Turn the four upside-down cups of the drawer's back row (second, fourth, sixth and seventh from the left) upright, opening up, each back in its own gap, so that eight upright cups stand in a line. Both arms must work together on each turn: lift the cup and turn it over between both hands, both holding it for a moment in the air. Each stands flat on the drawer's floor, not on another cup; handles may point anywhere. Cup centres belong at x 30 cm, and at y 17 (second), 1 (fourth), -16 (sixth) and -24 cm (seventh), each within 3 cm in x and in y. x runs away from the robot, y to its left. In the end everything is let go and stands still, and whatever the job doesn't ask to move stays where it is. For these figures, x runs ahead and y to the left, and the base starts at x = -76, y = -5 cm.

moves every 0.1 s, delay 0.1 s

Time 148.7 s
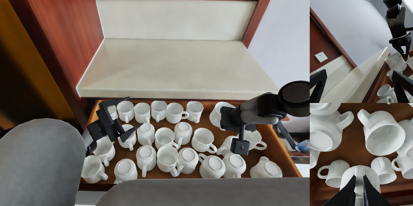C546 R567616339498594534402493516009e616518268 L489587333589462527546563438087e415570260

R506505503502500495492 Le501504496
R504503503501500497492 Le501504495
R503501503
R502500502
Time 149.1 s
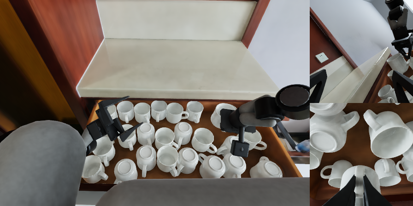C546 R568618339502594534401497516009e616519269 L488587333588462527546563438087e415571259

hold
hold
hold
hold
hold
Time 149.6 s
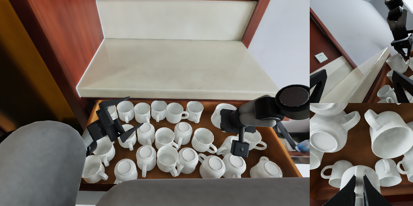C546 R568618339503594534401497516009e616519269 L489587333588462527546563438087e415571259

hold
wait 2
R499511504499500500492
R498522508498500500492
R496529512496499500492
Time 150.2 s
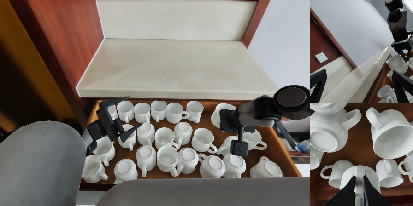C546 R569621340504594534401498516009e616521271 L489587333588462527546563438087e415571259

R494529517496499501492
R494525518497499501492
R494523520497499501492
R495520522497499501492
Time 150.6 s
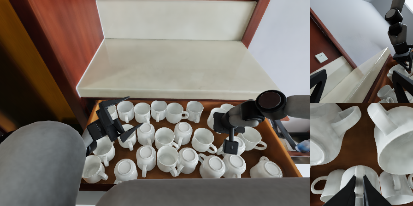C546 R569633347505595529401500516009e614530280 L489587333588462527546563438087e415571259

R495515524498500502492
R493506513
R494504510
R496503512
